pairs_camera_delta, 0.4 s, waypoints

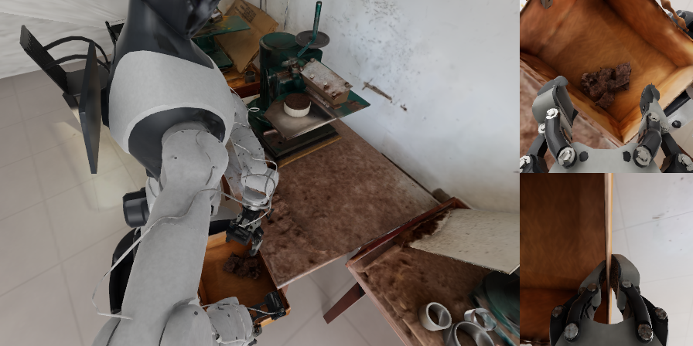R -22 475 771, 22 52 83, 39 73 -56, 5. L -62 245 836, -26 94 23, -90 -32 29, 88. Camera 822, 0 -64 -77

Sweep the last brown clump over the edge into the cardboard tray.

R: position x=+0 y=+0 z=+0 rotation rx=-0.1 ry=+0.0 rz=+0.0 grip=-5 | L: position x=+13 y=-36 z=-5 rotation rx=+0.6 ry=-6.3 rz=-7.6 grip=+2
